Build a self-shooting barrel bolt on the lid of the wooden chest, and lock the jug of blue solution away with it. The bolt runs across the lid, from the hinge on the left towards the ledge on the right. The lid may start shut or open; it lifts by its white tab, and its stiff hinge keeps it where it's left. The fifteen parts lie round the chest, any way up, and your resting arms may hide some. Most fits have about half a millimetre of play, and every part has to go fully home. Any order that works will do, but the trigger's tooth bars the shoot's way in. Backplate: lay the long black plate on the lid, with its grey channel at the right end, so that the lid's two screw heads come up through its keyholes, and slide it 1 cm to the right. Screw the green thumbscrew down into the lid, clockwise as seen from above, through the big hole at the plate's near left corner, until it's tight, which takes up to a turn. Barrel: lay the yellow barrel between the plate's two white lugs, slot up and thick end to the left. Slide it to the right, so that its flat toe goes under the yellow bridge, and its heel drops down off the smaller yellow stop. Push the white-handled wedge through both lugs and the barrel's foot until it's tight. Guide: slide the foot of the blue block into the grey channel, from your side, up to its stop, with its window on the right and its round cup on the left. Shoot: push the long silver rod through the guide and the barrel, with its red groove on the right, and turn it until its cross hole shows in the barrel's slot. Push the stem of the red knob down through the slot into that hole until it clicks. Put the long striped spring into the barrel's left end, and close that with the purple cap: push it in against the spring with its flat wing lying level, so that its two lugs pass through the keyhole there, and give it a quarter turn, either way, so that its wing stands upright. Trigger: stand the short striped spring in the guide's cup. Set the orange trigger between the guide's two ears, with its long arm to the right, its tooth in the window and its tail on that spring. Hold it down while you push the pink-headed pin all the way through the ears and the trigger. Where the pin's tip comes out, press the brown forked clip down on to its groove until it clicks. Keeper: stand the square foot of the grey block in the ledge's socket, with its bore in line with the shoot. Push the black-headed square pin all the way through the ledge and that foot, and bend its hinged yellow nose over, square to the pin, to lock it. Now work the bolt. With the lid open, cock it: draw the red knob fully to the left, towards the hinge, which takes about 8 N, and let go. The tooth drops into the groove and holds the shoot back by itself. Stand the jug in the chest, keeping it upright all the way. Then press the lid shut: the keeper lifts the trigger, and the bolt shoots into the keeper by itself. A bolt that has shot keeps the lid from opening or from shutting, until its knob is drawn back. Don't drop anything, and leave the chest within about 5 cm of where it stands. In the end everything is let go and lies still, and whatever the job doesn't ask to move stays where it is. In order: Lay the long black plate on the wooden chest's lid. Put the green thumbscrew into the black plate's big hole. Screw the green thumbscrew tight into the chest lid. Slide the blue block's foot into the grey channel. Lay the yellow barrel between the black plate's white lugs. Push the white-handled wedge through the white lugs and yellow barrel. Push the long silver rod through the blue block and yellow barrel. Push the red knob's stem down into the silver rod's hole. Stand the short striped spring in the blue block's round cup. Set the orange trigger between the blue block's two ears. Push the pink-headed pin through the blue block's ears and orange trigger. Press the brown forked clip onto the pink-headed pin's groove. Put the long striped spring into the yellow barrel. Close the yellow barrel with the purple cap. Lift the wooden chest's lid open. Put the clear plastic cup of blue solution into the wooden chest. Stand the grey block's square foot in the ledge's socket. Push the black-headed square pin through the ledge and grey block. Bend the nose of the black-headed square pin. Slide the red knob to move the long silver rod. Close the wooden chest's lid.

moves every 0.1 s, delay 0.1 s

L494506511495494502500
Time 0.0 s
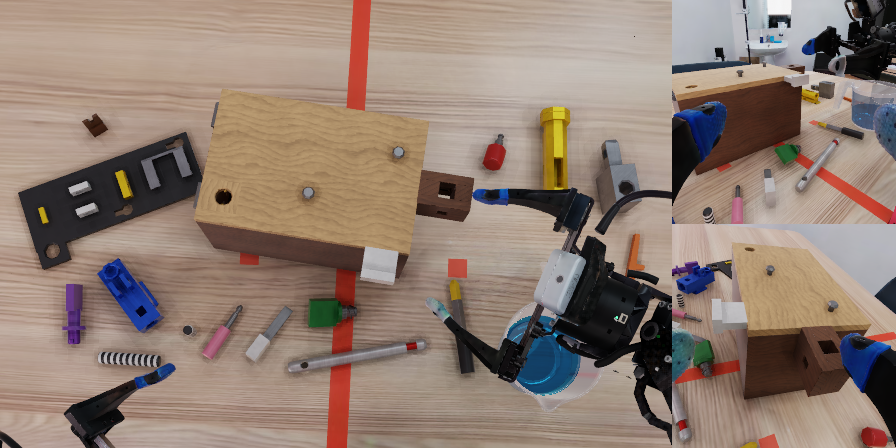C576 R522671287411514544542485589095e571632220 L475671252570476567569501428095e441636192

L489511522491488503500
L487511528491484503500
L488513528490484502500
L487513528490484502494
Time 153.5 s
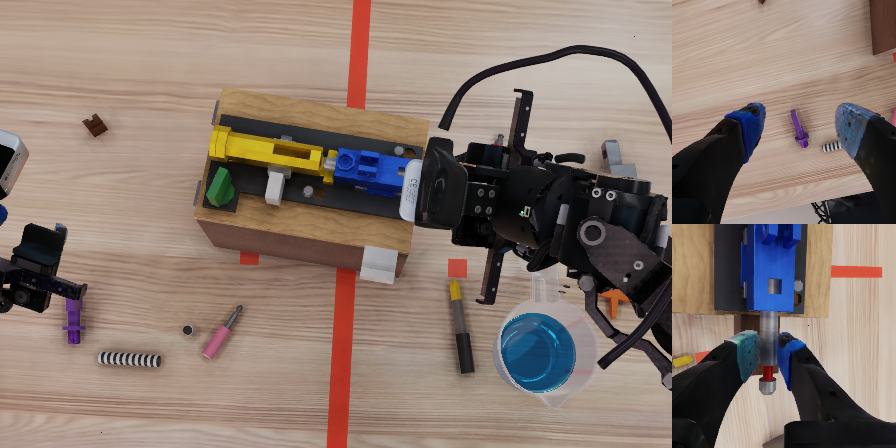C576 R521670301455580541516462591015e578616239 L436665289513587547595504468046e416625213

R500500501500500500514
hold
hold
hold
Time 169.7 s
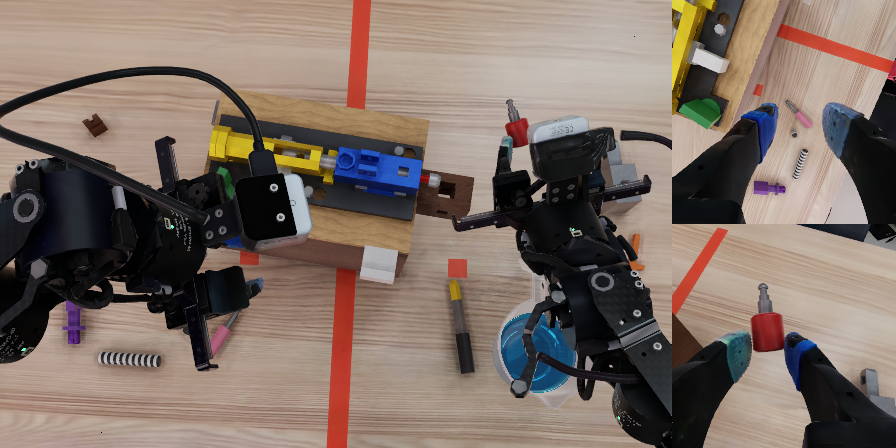C576 R541676313486546588597489521022e571631223 L485658278542591502516495401030e424624245

R488487481513489490490 L530489497501518499500
R487488479512490490490 L532490494500519500500
R484488477512490491490 L520493498501511500500e508486521
R481488476511489491490 L510495501501504499500e497482513
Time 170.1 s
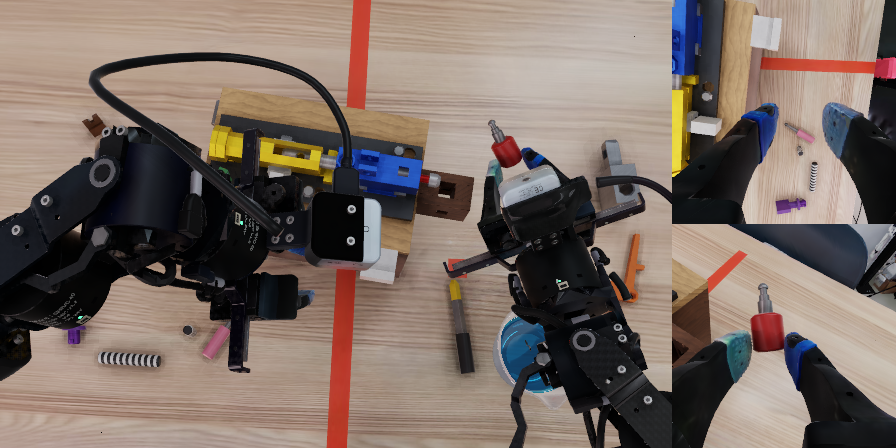C576 R536670306479531593590470530022e574629219 L497655275543590492493495400030e429622253

R479490475511488490490 L498498505
R478490475512488491490 L497498505
R476494473511488491490e499502486 L499499502
R474495473511488491490e496504485 Le494485505
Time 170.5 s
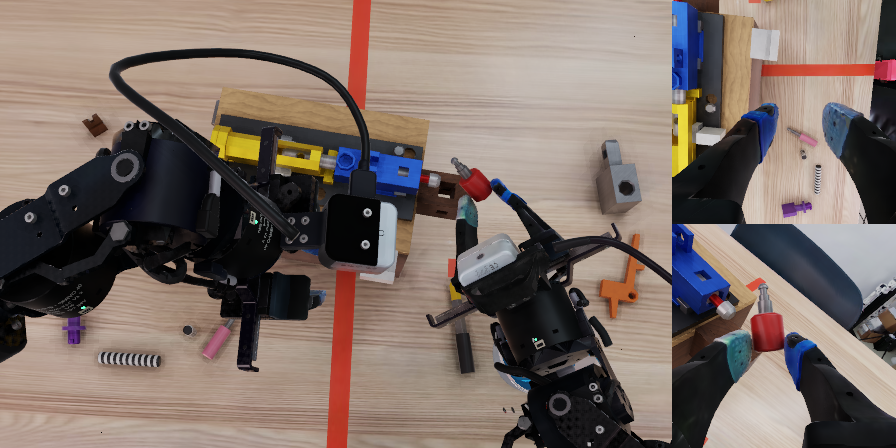C576 R527666296467520592578450538022e575628215 L496655277542591493493496400030e428618256

R473497473511489493490 Le493482506
R471496474512489494490 L497499503
R471499475510489494490 L499499502
R475500478508491495490
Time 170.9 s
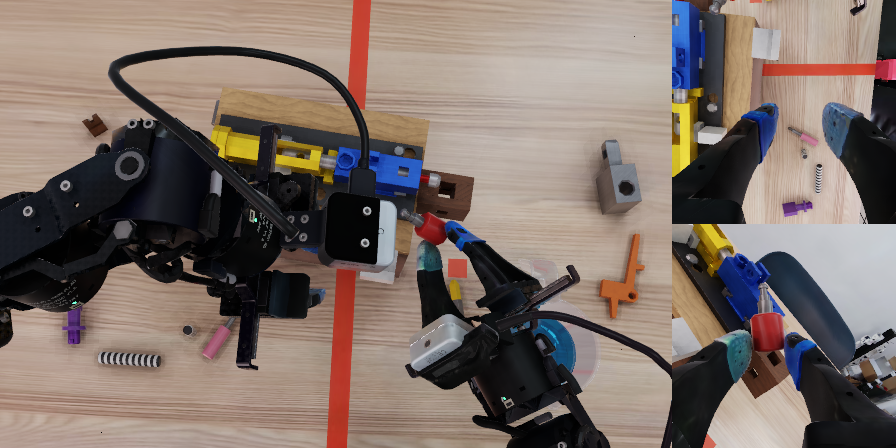C576 R517664287455509589565435539022e574629211 L496654277542591493493496400030e427615257

R479500483507492496490e488509485 Le496489503
R488501491504496499490e488508483 Le496489504
R492502493502499500490
R489502491503496499490
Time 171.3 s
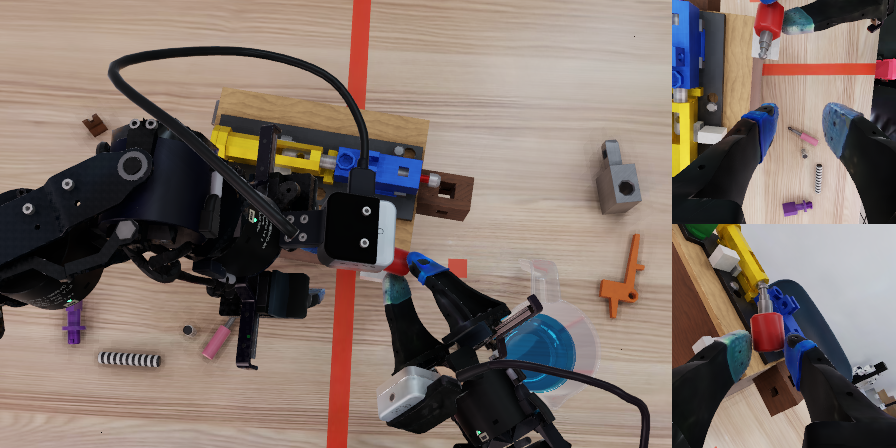C576 R511664282449505586559429539022e571631207 L496654277541591494493496400030e426613257

R489500491504496499490
R491500492503497499490e491505489
R491500493502497500490e489505487
R493501494502498500490
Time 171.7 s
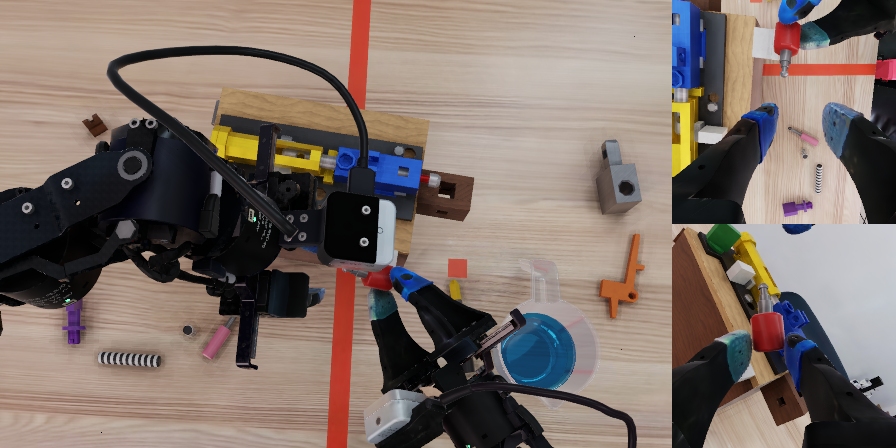C576 R508663279445502583555426538022e569632205 L496655277542591493493496400030e426613258

R492501494502498500490
R492500495502498500490
R494500496502498500490
R496500497e493503491
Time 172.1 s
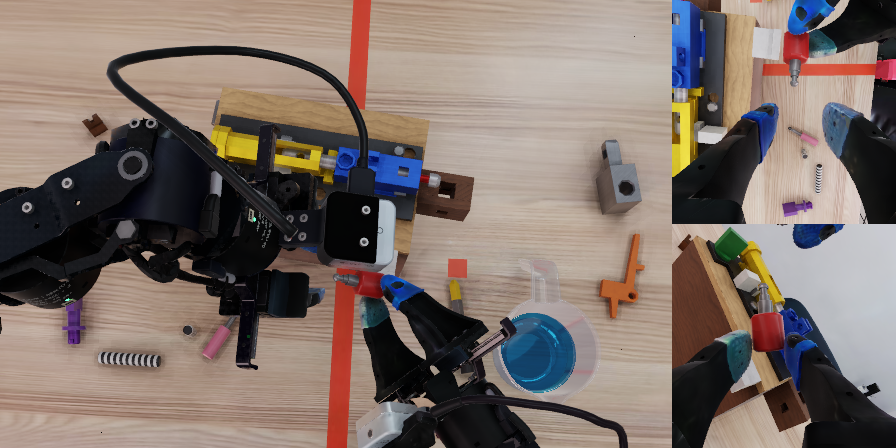C576 R506663278443500582553424537022e567633203 L496655277542591493493496400030e426613258

R497500498e493503491
hold
R498500500
R498500500
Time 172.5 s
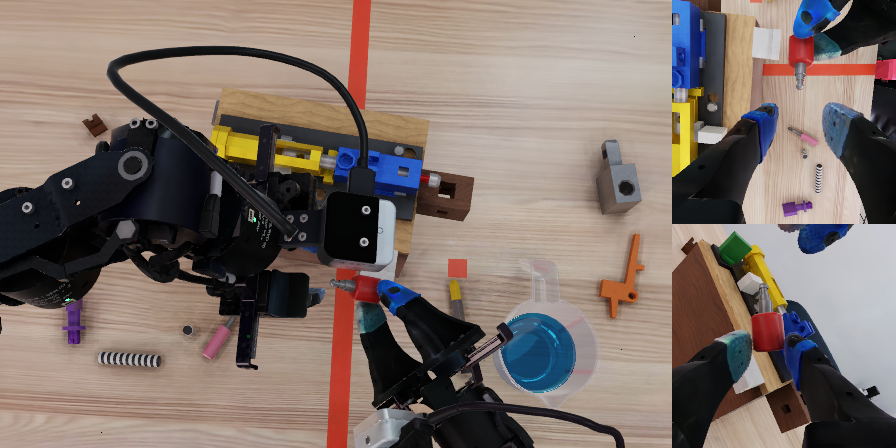C576 R506664277442500582553424537022e566634202 L496655277542591493493496400030e426613258

hold
hold
hold
hold
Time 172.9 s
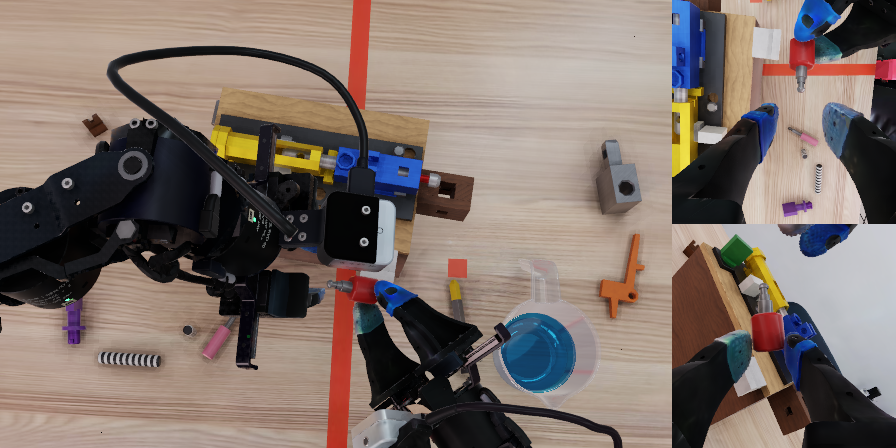C576 R505664277442500582553424538022e566634202 L496655277542591493493496400030e426613258

hold
L504507499501501500495
L507513498501502500495
L505511496
L505511495
L506511497500502500500
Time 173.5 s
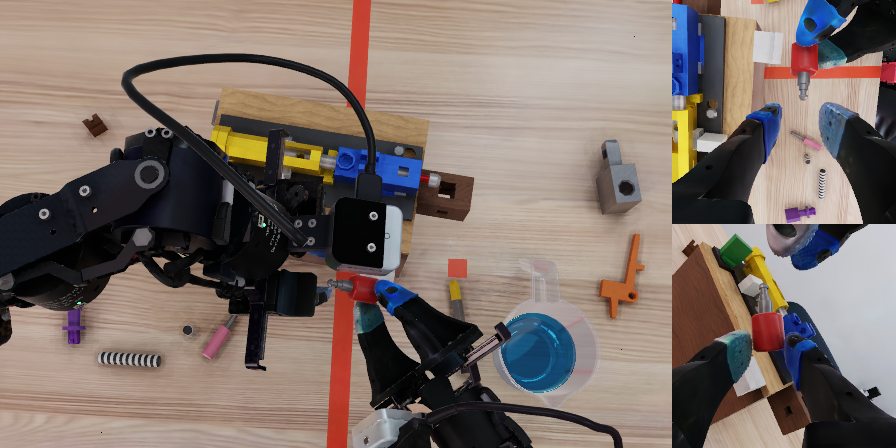C576 R505664277442500582553424538022e566634202 L497658277542591495492498400026e427614258

L507512496
L505507495
L504506496
L504507497
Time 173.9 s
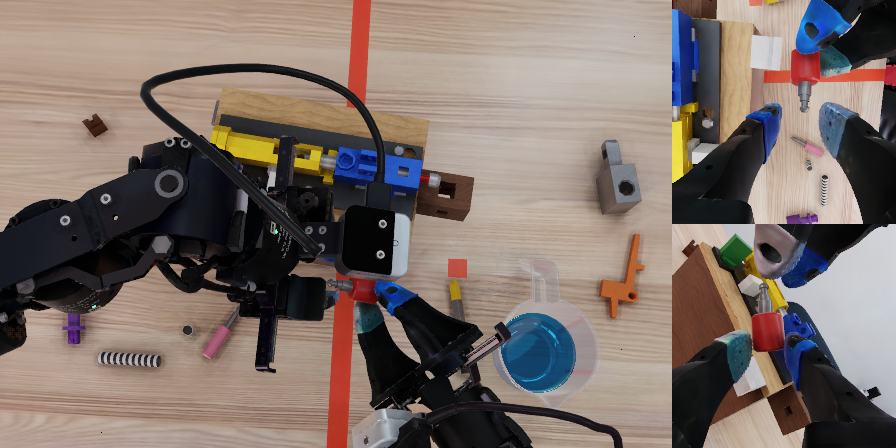C576 R505664277442500582553424538022e566634202 L499661277542591494491498400026e429616258

L505509497
L505509496
L504508496
L503505496499501500474
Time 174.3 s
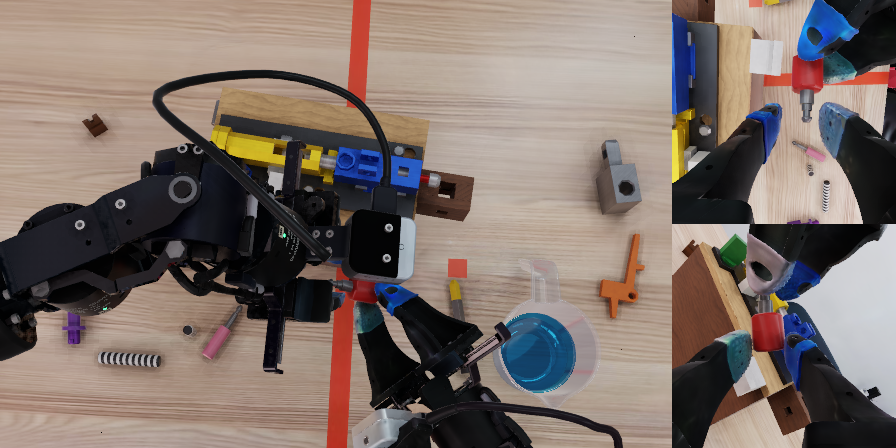C576 R505664277442500582553424538022e566634202 L500663277542591494491498400026e430617258

L502503497500501500474e503507497
L502502498500501500488e502506497
L502501498500500500493
L502501498500500500493
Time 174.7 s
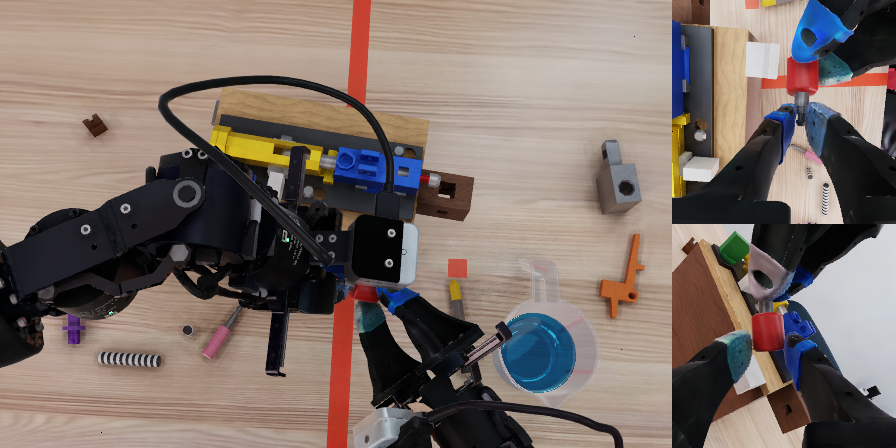C576 R506664277442500582553424538022e566634202 L500664276542591494490498401008e430618257

L502501499500500500493
hold
hold
hold
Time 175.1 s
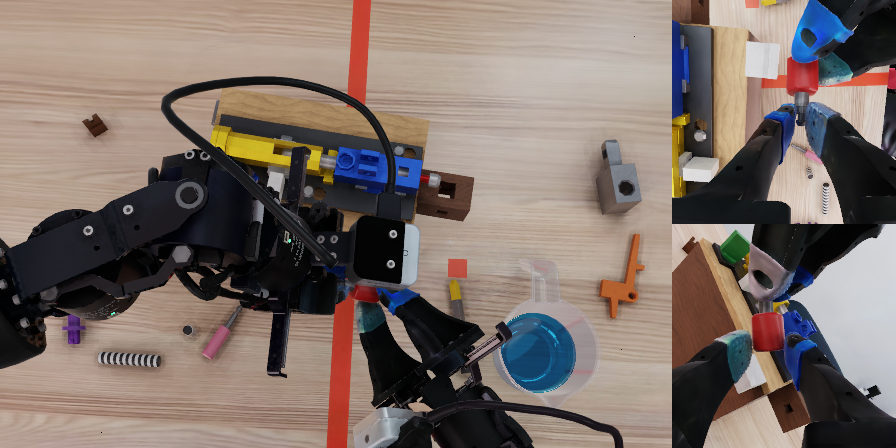C576 R506664277442501582553424538022e566634202 L500664276541591494490498400008e430619257

hold
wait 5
R499499500500500500514
R499499500500500500511
R500499500500500500508
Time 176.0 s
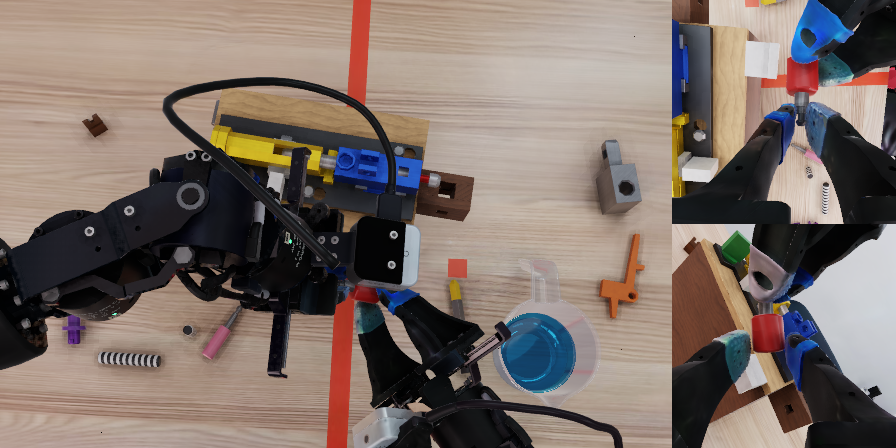C576 R505663277441499581553424538032e566634201 L501664276541591494490497401008e430619257

R503504501
R502504501
R502503501
R506502494
R510502489
R511502486
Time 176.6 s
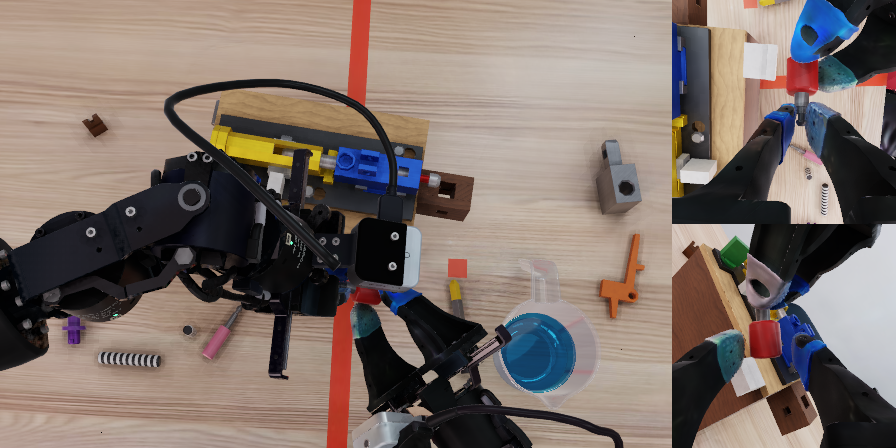C576 R506664275442500581553424538032e566633200 L501664276541591494490497401008e431619257

R507500491e499496487
R506500493e496497485
R505500493
R503501492
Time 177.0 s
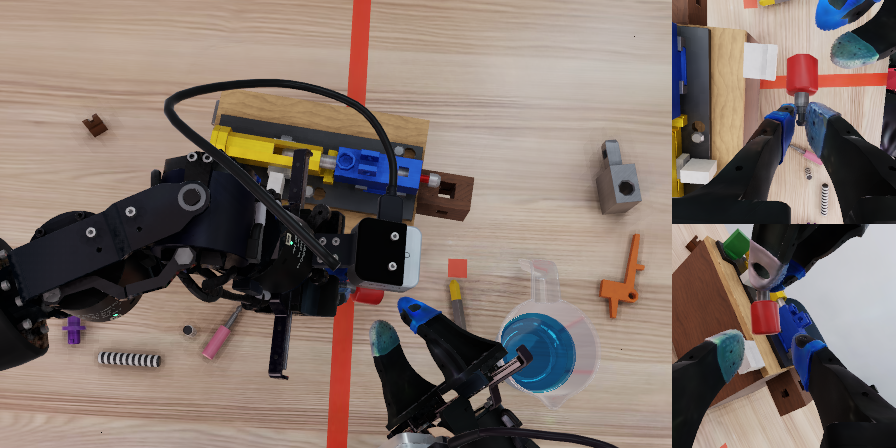C576 R509664272442501582553424538032e567631196 L501664276541591494490497401008e431619257

R504500492
R505499493
R505500493e496497487
R504500495e493499487
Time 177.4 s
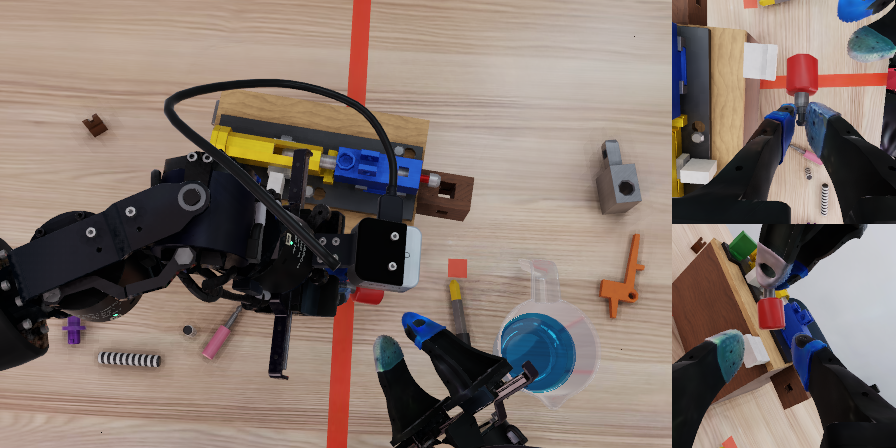C576 R511664269442500581552424538032e567630194 L501664276541591494490497401008e431619257

R502501497
R499500498
hold
hold
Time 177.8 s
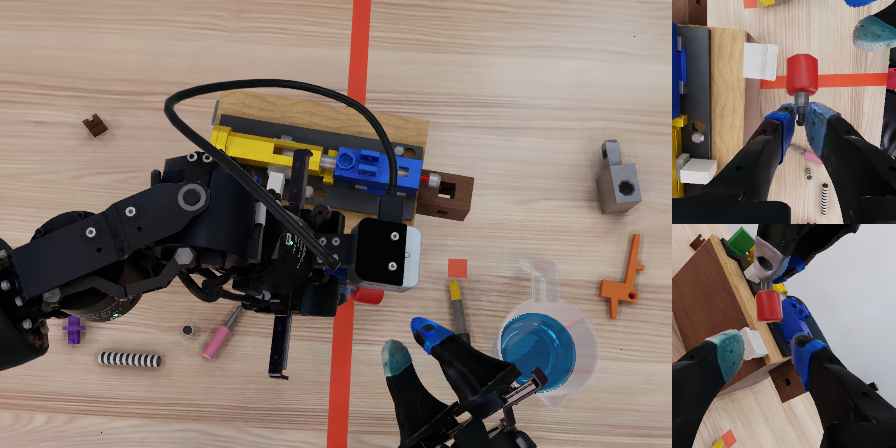C576 R512664269442501582553424538032e565630192 L501664276541591494490497401008e429619256

L498498501502496493493
L497495503504493487493
L492496503504491487493
L491497503504490487493
Re492502493 L492496503504490486493
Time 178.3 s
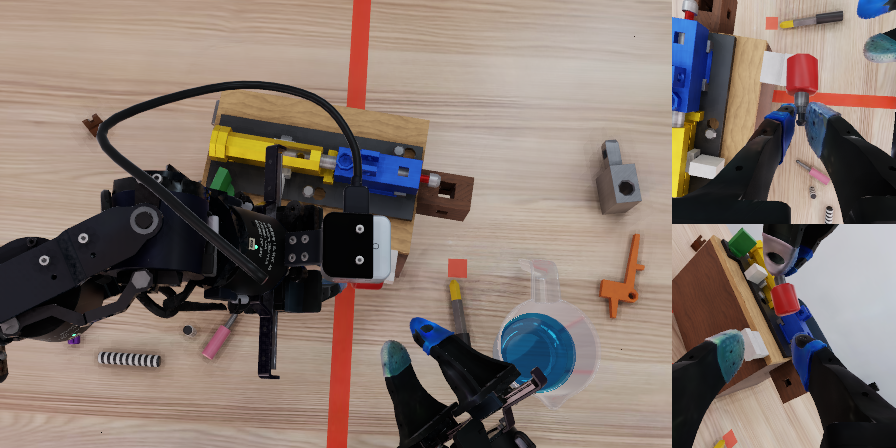C576 R511664269442501582553424538032e565630191 L500661278559581506502506400008e423619250

Re491502492 L491496502504490487493
L491497502504490487493
L491497502504491487493
R498497504493500504500 L490498502504491487493
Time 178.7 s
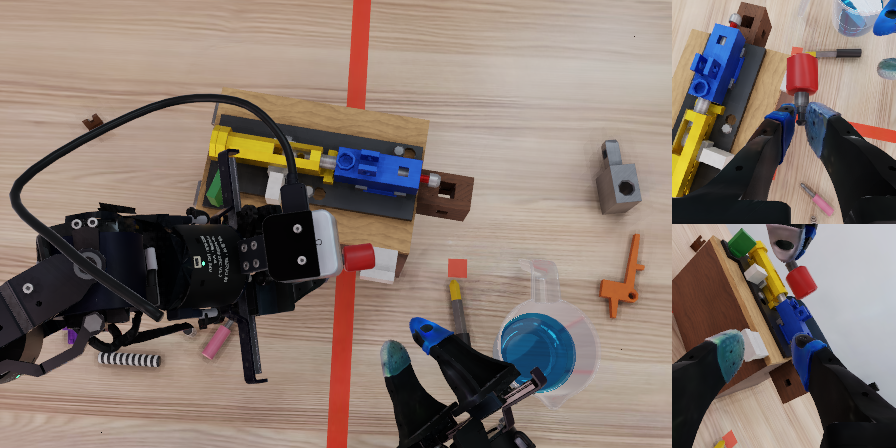C576 R511664269442500582553424538032e564630190 L498658281573565520517511402008e416618240

R496493507486500508500 L491497502504490487493
R495488508485500509500 L491498501504490487493
R496488507486499508500 L491497500504491487493
R495488507486499508500 L490498500504492487493
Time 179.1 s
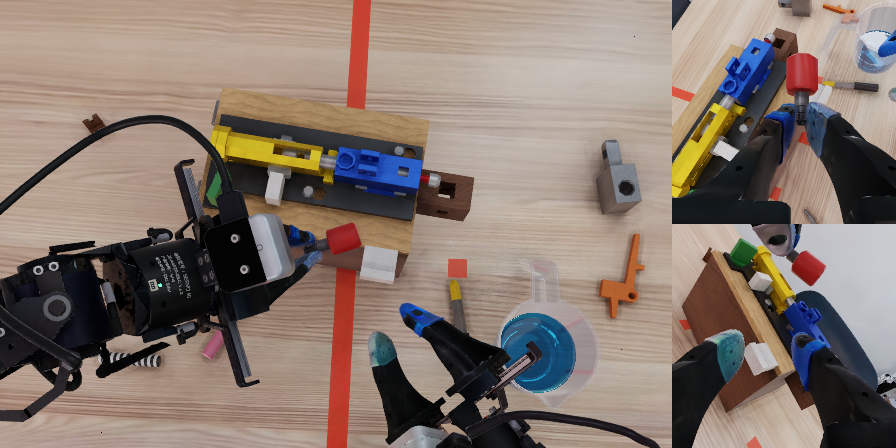C576 R508660272441510580562442553032e565629190 L496655283581547535532513406008e412617233

R495489507485500508500 L491497500504491487493
R495487507485500508500 L490498501504491487493
R495487508486499508500 L492497499504492487493
R494486509486499508500 L491498500504491487493
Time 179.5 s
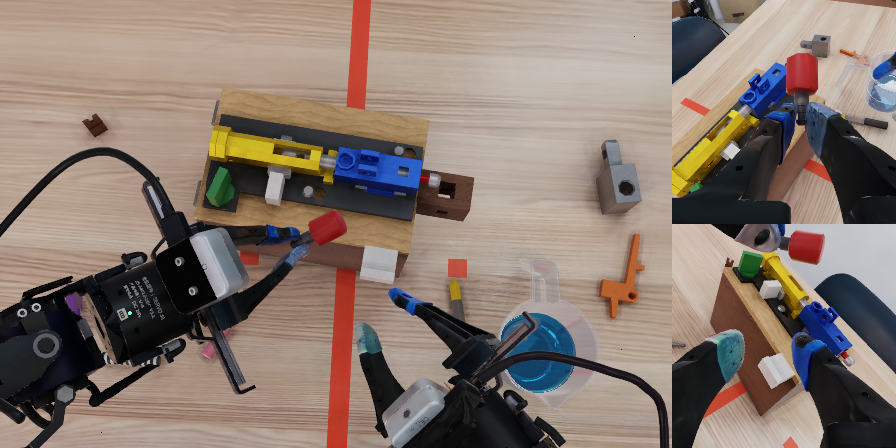C576 R505657273438521576568465565032e566629191 L493651284584525548546513412008e411616228

R495485510486499508500 L491497499504491486493
R494483509487499509500 L491497500504491486493
R494484509487500509500e492509506 L493496500504491486493
R494484509487500509505 L493495500504491486493
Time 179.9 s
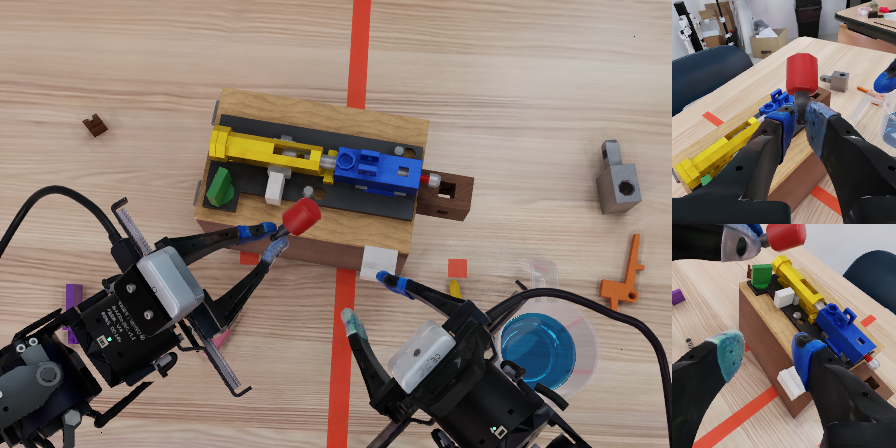C576 R503654275434531569570490571032e565631194 L489648285580504560559509420008e412618225

R494483510487500509505 L493495499504491486493
R494483510487499509500 L492495499504490485493
R494482511488500509500 L493495499505490485493
R494482511488500509500 L496499499502494492493
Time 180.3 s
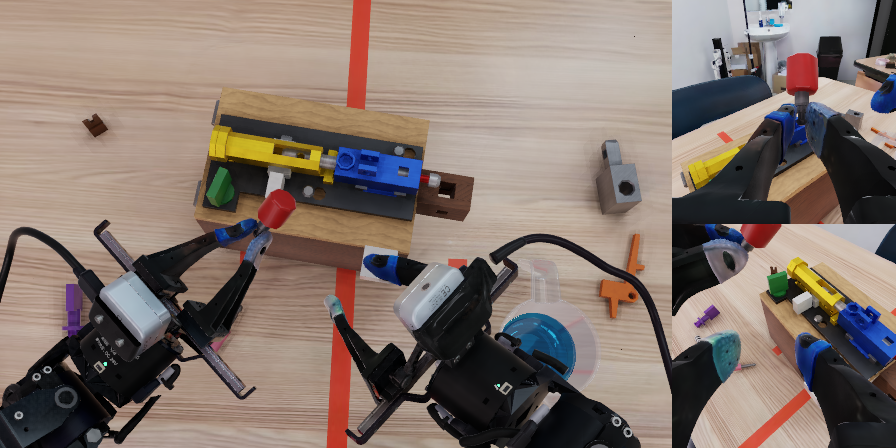C576 R500650277429537560568516571036e563635199 L486645285571483569570502429008e414622222

R495482511487500509500 L500502499499498497493
R495482512487500509500
R495481513487500509500
R498486511494500506500
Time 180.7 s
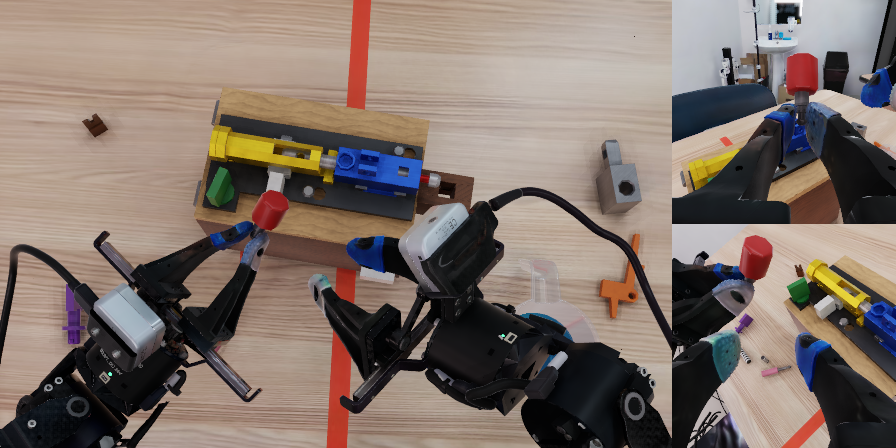C576 R496644279423540549563541566036e561638206 L486645284569482570571500429008e415624221

R499488511496501505500
R498491508492501505500
R498489509492501506500
R500492508497501504500
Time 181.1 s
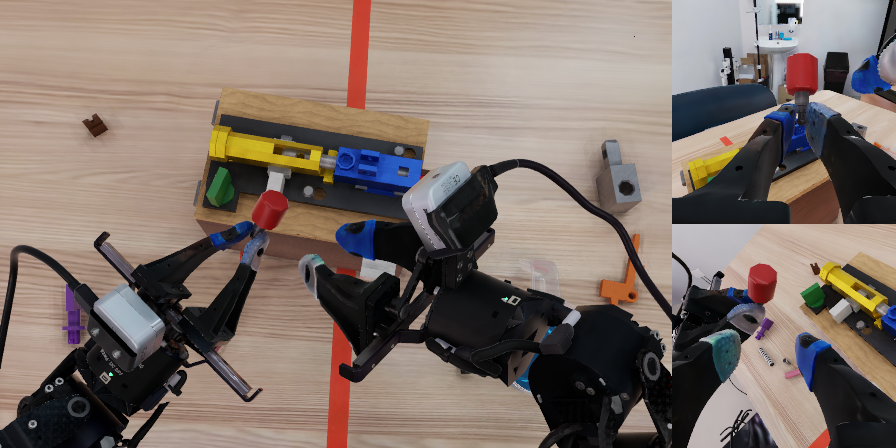C576 R495641280419540543559553561036e560639212 L486645284569482570571499430008e415624221

R500493508497501503500
R499493507494501504500
R498491509494501505500
R498491508494500505500
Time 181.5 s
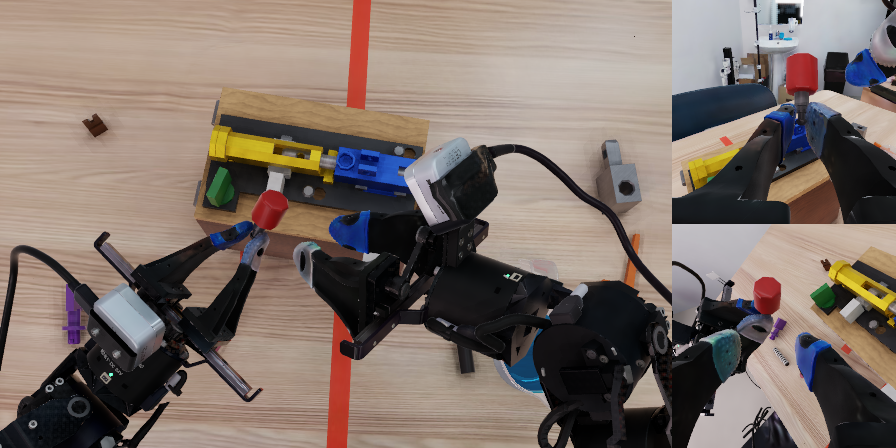C576 R494640281417540539556561556036e559640216 L486645284569482570571499430008e415624221

R500493507497501504500
R501495507
R502497505
R502497505
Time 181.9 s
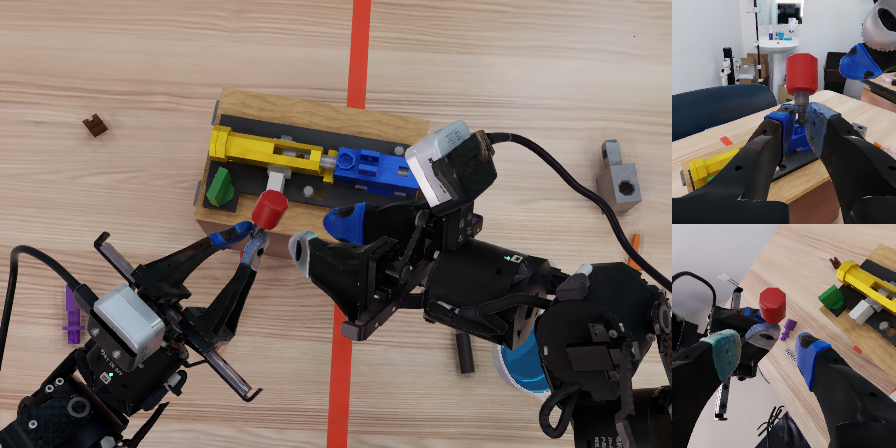C576 R493638282416539538554564554036e558640218 L486645284569482570571499430008e415624221

R502498505
R502498505
R501498503
R501499502
R500499501
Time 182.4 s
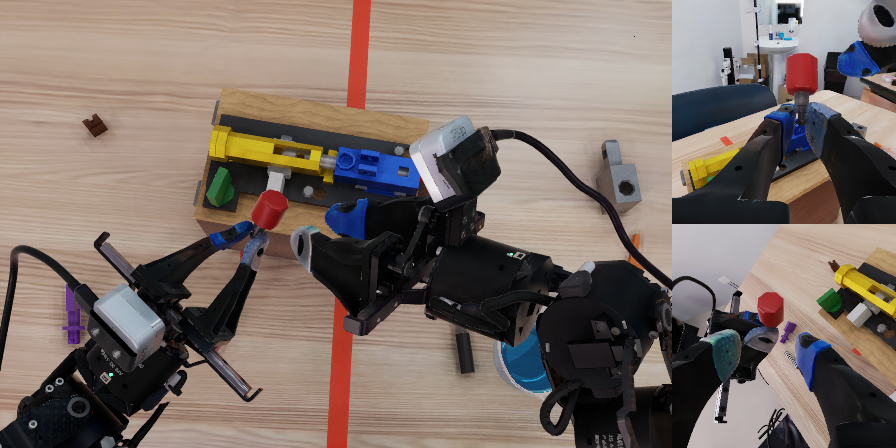C576 R494638283416539539554564554036e557640218 L486645284569482570571499430008e415624221

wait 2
R494502503501500499500
R489503505
R490502503
R491502503
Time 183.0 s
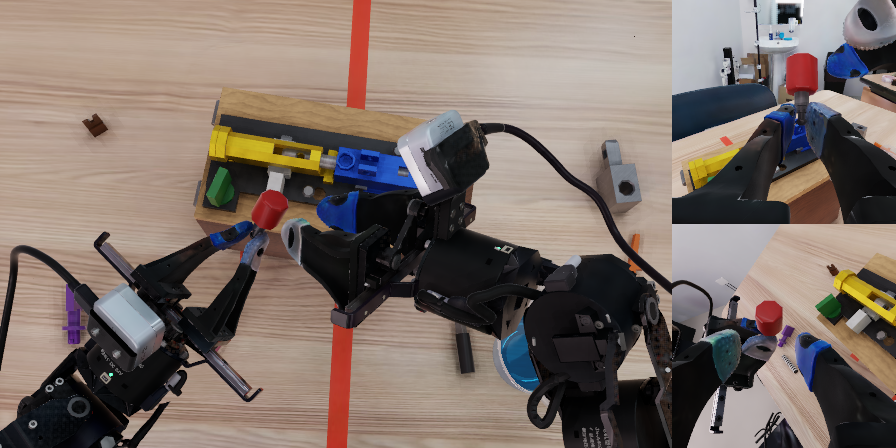C576 R491638285416538539555563555036e555641220 L486645284569482570571499430008e415624221

R491504504
R491503504
R495502502
R495502502500499500500
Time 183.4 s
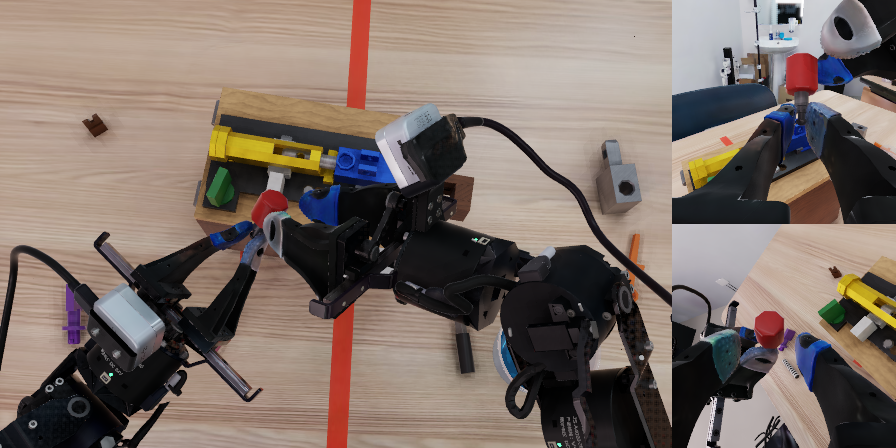C576 R489639286416538539555563555036e554641221 L486645284569482570571499430008e415624221

R494503502
R493503503
R493502503
R494502501
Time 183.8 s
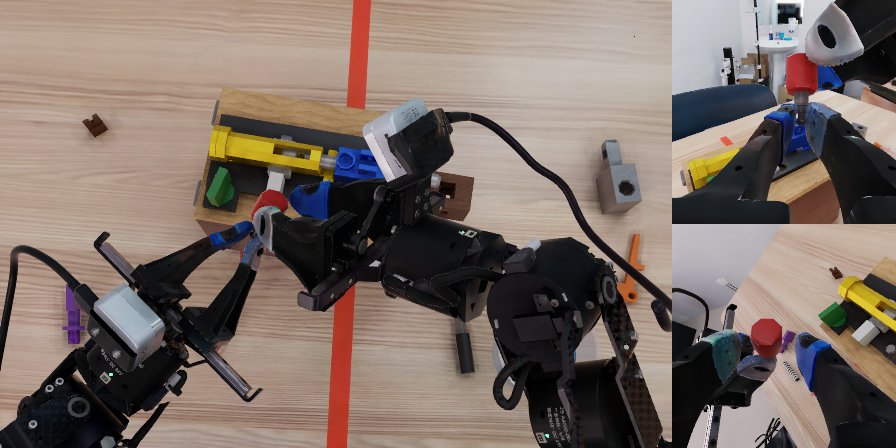C576 R487641287416539539555564554036e552642222 L486645284569482570571499430008e415624221

R497500500501500500463
R499500500501500500463
R499501499500500500478
R499501499500500500481
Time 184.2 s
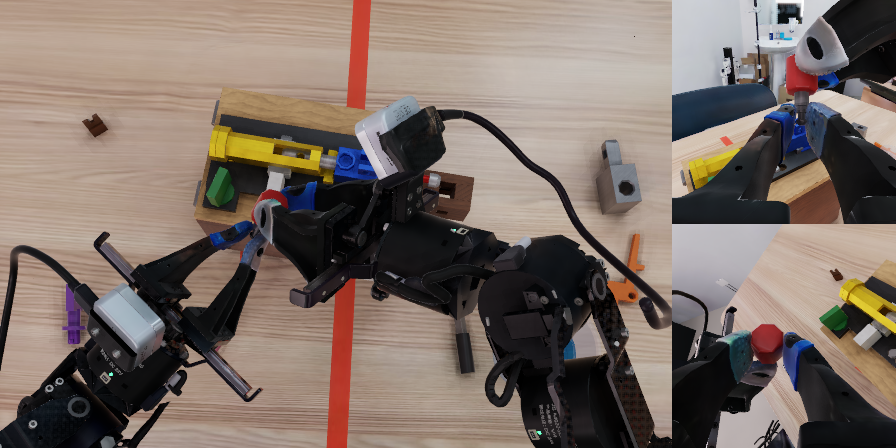C576 R486641288416538539555563555019e552642223 L486645285569482570571499430008e415624221

R499500499500500500481
R499500500500500500481
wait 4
L500500500500500500514
L500500500500500500511
L495502495500501501508
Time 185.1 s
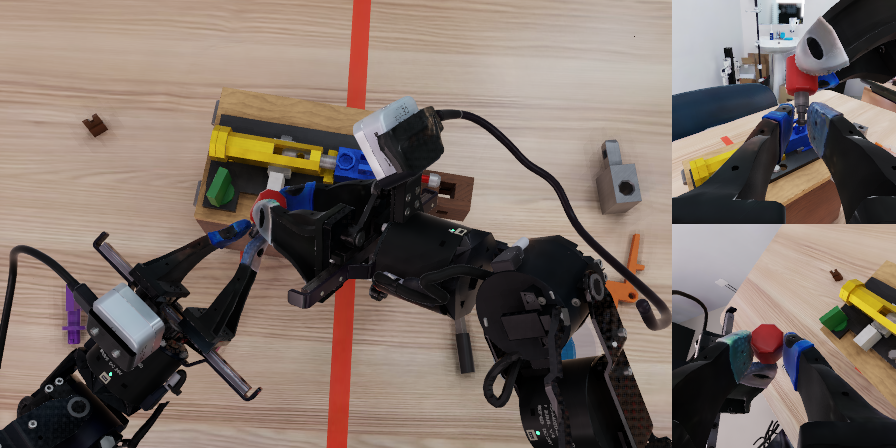C576 R485641287416538539555563555019e552642223 L486645285569482570571499430018e415623221

L490503490
L488505489
L493504492
L494503494
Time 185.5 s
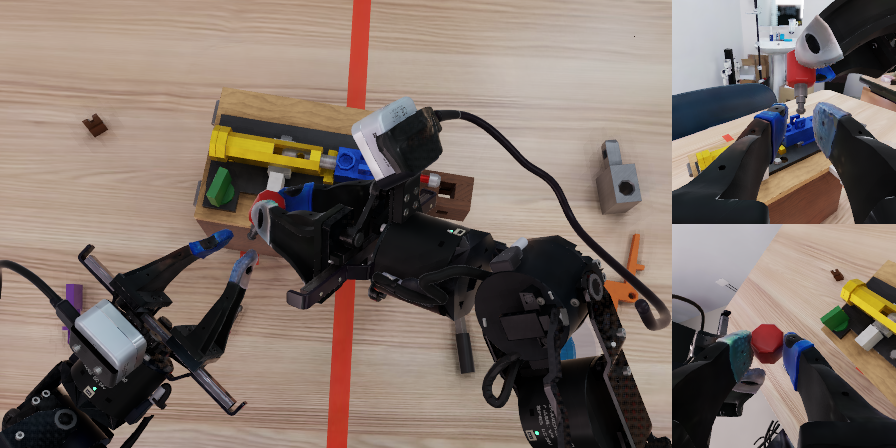C576 R485641287416538539555563555019e552642223 L483646282569481570571500430018e413621219

L494503494
L493503493
L494503493
L494504494
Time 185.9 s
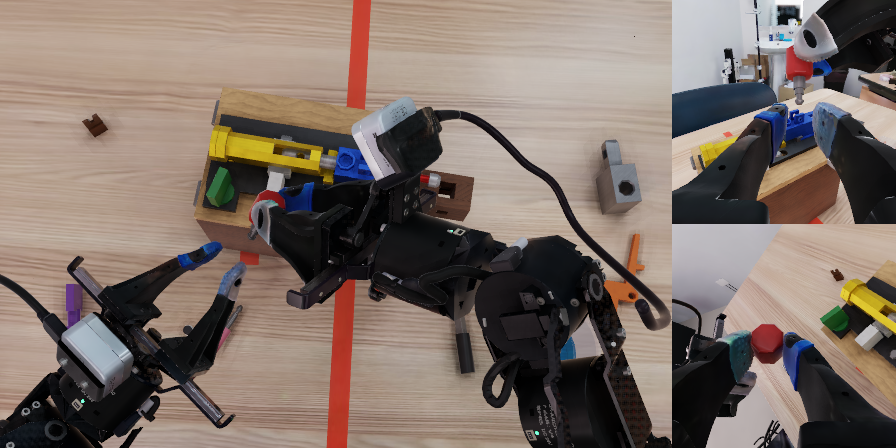C576 R485641287416538539555563555019e552642223 L481646279569481570571500430018e412620219

L494503494
L495503496
L497503497
L498502499
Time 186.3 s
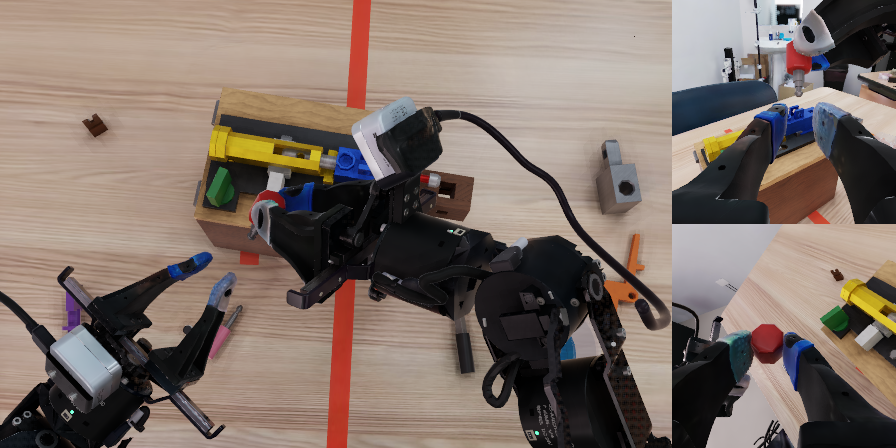C576 R485641287416538539555563555019e552642223 L479646278569481570571500430018e412619218

L499502499
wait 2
R502506508505501494490 L497510505500495505500
R503512516510503489490 L495518512500491510500
R503513519512504487490 L497518513500491510520
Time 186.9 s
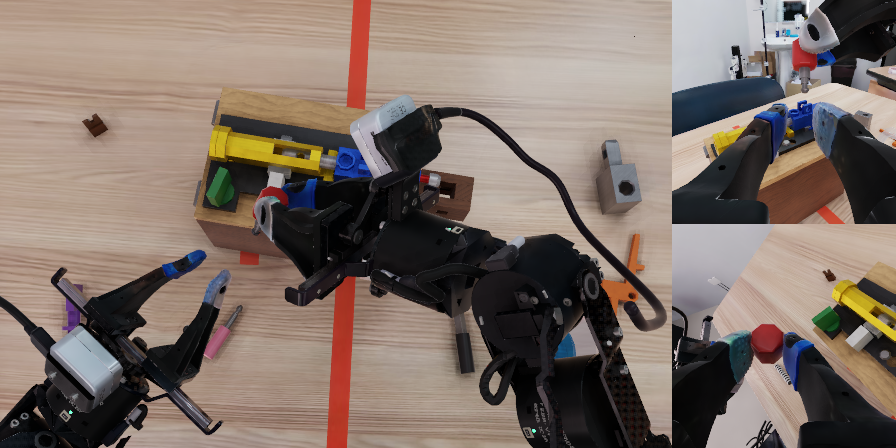C576 R486643291421542544561555557019e552642224 L477650280565486574576505435018e412620218

R502513519512504487490 L498514512501492508520
R502512519512504487490 L498512512500493507528
R502512519511504487490 L498511512500493507519
R501511519511503488490 L498510513501493508527
